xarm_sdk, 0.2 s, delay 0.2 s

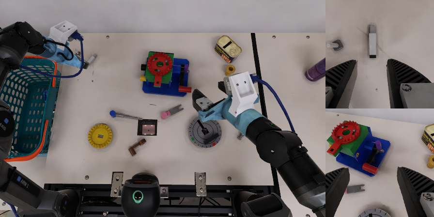R 319 -155 170, 72 36 -60, 36 -93 -13, 68. L 479 289 58, 28 -19 -94, -54 -84 1, 40. Camera 109 -27 685, 29 1 -96, 1 -100 -1
right.set_servo_cartesian([319.5, -155.5, 169.7, -168.2, -52.1, 11.7])
right.set_gripper_position(620)
left.set_servo_cartesian([478.7, 289.2, 58.2, 179.7, -19.7, -32.5])
left.set_gripper_position(368)

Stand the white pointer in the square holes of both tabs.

right.set_servo_cartesian([316.7, -177.1, 180.3, -163.9, -55.7, 11.8])
right.set_gripper_position(629)
left.set_servo_cartesian([479.5, 291.8, 59.1, 180.1, -19.7, -32.3])
left.set_gripper_position(371)
